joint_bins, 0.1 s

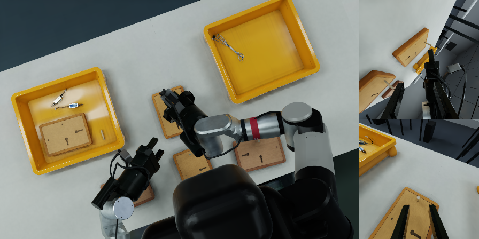R joints -58 -36 72 -100 7 59 -18, 390 -14 78, 68 26 -69, 42 -90 7, 31. L joints 10 18 -5 -122 67 46 35, 250 85 124, 53 -70 -47, 67 0 74, 54. Camera 253 -4 1294, 5 -1 -100, -34 -94 -1

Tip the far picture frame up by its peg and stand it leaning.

128 128 128 129 128 128 128 129 128 128 128 128 128 128 128 223
